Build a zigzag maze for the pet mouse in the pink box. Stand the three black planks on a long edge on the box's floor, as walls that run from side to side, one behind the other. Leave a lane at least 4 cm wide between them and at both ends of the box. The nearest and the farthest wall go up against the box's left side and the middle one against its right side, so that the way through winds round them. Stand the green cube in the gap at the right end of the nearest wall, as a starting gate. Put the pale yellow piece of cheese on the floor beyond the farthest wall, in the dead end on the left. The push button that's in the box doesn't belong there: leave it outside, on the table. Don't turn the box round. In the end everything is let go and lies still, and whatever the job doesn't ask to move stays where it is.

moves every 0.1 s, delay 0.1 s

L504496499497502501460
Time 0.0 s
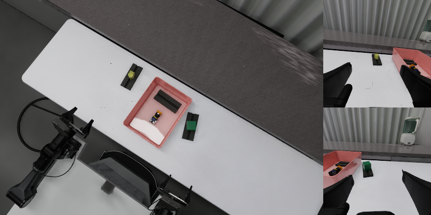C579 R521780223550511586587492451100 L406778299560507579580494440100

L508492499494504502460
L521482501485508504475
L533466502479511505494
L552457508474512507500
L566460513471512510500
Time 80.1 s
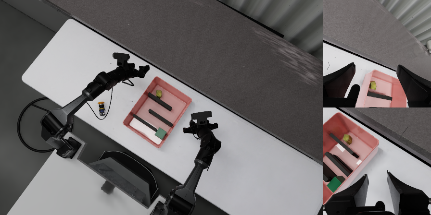C579 R541784294493585553599501512038 L476765356560560554580450467085

R509505502500502497500
R506505501
R504504501
R502504500
R501502500
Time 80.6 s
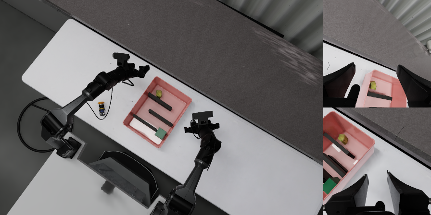C579 R543784294496585553599499510038 L476765356560560554580450467085

hold
hold
hold
hold
hold
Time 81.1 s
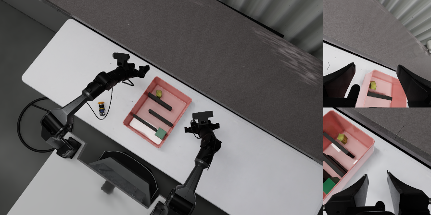C579 R543785294496585553599499510038 L476765356560560554580450467085

hold
hold
hold
hold
hold
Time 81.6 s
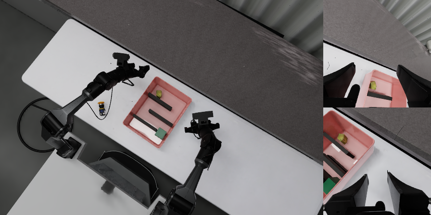C579 R543785294496585553599499510038 L476765356560560554580450467085

hold
hold
hold
hold
hold
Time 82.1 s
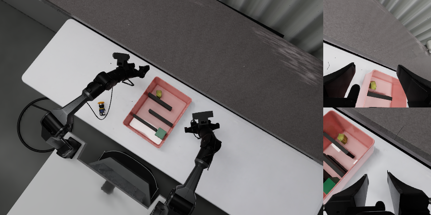C579 R543785294496585553599499510038 L476765356560560554580450467085

done
